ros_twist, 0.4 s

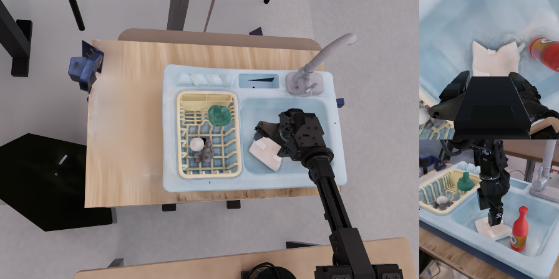R 302 -21 51, 1 0 -100, -62 -79 0, 52. Camera 157 245 725, 22 -19 -96, -8 -98 18

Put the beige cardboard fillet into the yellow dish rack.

twist: {linear: {x: 0.001, y: -0.001, z: -0.019}, angular: {x: 0.00, y: -0.01, z: 0.00}}
gripper: {position: 0.052}
